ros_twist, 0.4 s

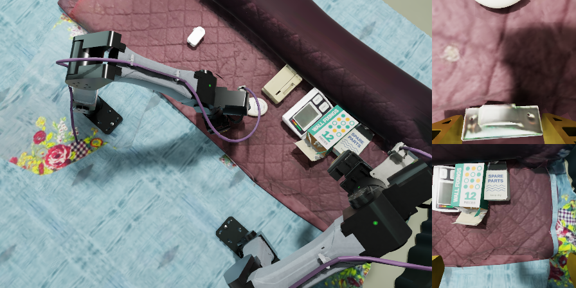R 272 -353 304, 45 -1 -89, -1 -100 0, 93. L 222 8 21, 12 -8 -99, -51 -86 1, 57. Camera 34 -156 1038, 12 11 -99, 67 -75 0

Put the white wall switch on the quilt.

right_twist: {linear: {x: 0.000, y: 0.000, z: 0.000}, angular: {x: 0.00, y: 0.00, z: 0.00}}
right_gripper: {position: 0.093}
left_twist: {linear: {x: -0.001, y: 0.001, z: -0.005}, angular: {x: -0.01, y: -0.01, z: -0.01}}
left_gripper: {position: 0.051}
